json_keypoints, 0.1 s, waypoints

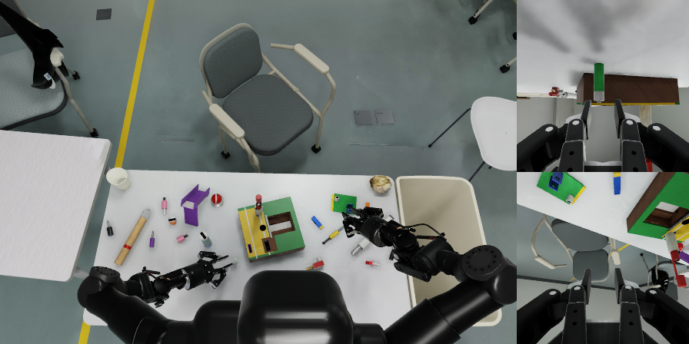R 393 -239 261, 58 39 -72, -56 83 0, 30. L 252 158 62, 46 -73 -50, 85 53 0, 29. Camera 28 29 1372, 41 3 -91, 6 -100 0
{"right": {"points": [323.1, -285.2, 346.7, 407.0, -260.0, 260.9, 378.9, -218.0, 260.7]}, "left": {"points": [196.3, 245.9, 121.5, 272.4, 170.8, 61.9, 231.1, 144.8, 61.8]}}

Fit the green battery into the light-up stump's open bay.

{"right": {"points": [322.0, -295.0, 346.9, 405.8, -270.1, 261.0, 378.2, -228.5, 260.7]}, "left": {"points": [194.5, 246.1, 120.9, 270.5, 171.4, 60.6, 229.5, 145.5, 60.6]}}
